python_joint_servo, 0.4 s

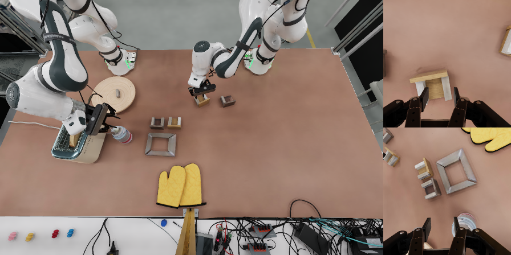R joints 32 10 -25 -110 27 111 -70, 546 -350 255, -14 33 -93, 90 -34 -26, 44. L joints -52 15 -6 -130 12 147 -85, 300 69 95, 9 0 -100, 29 -96 2, 48. Camera 828 28 931, -35 -1 -94, 0 100 -1
right.servo_j([0.553, 0.172, -0.429, -1.924, 0.463, 1.943, -1.230])
right.gripper.move(0.044)
left.servo_j([-0.914, 0.259, -0.106, -2.274, 0.214, 2.563, -1.480])
left.gripper.move(0.048)

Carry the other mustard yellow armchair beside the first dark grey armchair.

right.servo_j([0.595, 0.121, -0.382, -2.028, 0.517, 2.024, -1.329])
left.servo_j([-0.907, 0.188, -0.108, -2.371, 0.225, 2.626, -1.316])
